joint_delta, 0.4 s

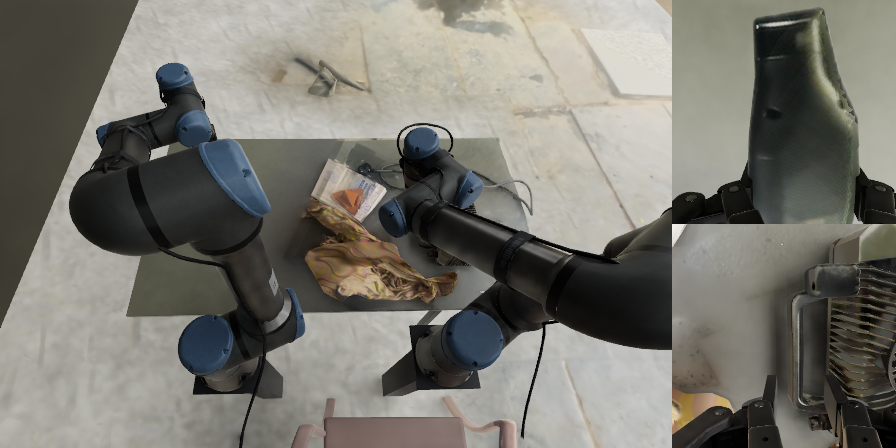R joints -56 -81 -132 -64 80 34, 374 -241 113, 0 -21 -98, -1 -98 21, 34. L joints -66 -101 -107 -62 90 -63, 539 367 140, 0 0 -100, 100 -7 0, 57. Camera -147 30 993, 49 -3 -87, -2 -100 2

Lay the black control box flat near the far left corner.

R500500500500500500499 L546400473628500494459
